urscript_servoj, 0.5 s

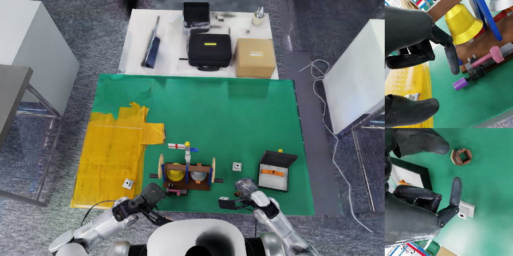R joints -2 -29 30 -106 52 34 20, 309 -221 49, 0 0 -100, 97 23 0, 34, tips 73 131 68, 40 135 144, 26 99 68, 2 107 71, -20 113 68. L joints -20 37 -55 -114 -46 -38 14, 269 158 92, 1 0 -100, -57 82 -1, 40, tips 54 -122 96, 5 -137 150, -8 -97 68, -29 -99 69, -49 -98 67. Camera 79 14 1326, 41 -2 -91, -3 -100 1
servoj([-0.0325, -0.5028, 0.5215, -1.8526, 0.8989, 0.5911, 0.3455]) # right
rq_move(172) # right
set_thumb([0.073, 0.131, 0.068]) # right
set_index([0.040, 0.135, 0.144]) # right
set_middle([0.026, 0.099, 0.068]) # right
set_ring([0.002, 0.107, 0.071]) # right
set_little([-0.020, 0.113, 0.068]) # right
servoj([-0.3427, 0.6509, -0.9572, -1.9983, -0.8065, -0.6586, 0.2398]) # left
rq_move(148) # left
set_thumb([0.054, -0.122, 0.096]) # left
set_index([0.005, -0.137, 0.150]) # left
set_middle([-0.008, -0.097, 0.068]) # left
set_ring([-0.029, -0.099, 0.069]) # left
set_little([-0.049, -0.098, 0.067]) # left

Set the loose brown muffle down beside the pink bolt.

servoj([-0.0333, -0.4895, 0.5391, -1.7950, 0.9256, 0.5433, 0.3224]) # right
rq_move(163) # right
set_index([0.040, 0.134, 0.143]) # right
servoj([-0.3420, 0.6507, -0.9588, -1.9940, -0.8079, -0.6600, 0.2404]) # left
rq_move(152) # left
set_thumb([0.054, -0.121, 0.096]) # left
